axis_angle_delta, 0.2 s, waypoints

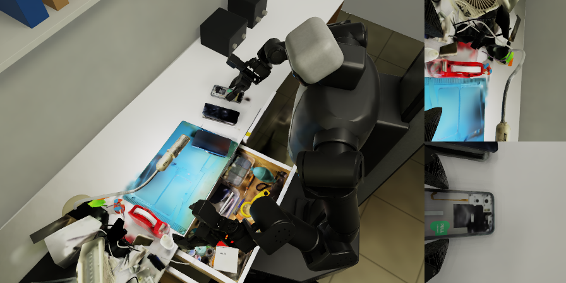R 378 -375 10, 53 -4 -85, -7 -100 0, 69. L 371 349 240, 79 -19 -59, -24 -97 -2, 92. Camera 189 646 1261, 13 -50 -85, -97 -25 0

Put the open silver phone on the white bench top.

right position: 0.0 0.0 -0.2; rotation: 0.74 0.26 -0.62 0.1; gripper: 5.4
